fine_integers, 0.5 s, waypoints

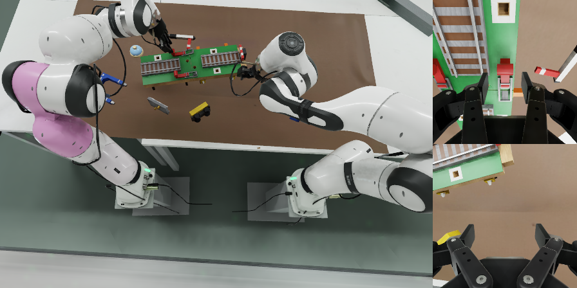R 354 -105 194, 29 18 -94, 0 -98 -18, 82. L 537 256 136, 6 -26 -97, 98 22 0, 46. Camera -195 18 1042, 30 1 -95, 5 -100 1
35427,-10485,19400,-29263,410,-4333,8162,53742,25607,13620,18282,22823,-2420,4575

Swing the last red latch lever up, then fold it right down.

35433,-10479,19402,-29281,408,-4316,8215,53975,24837,10583,18292,22818,-2407,4558
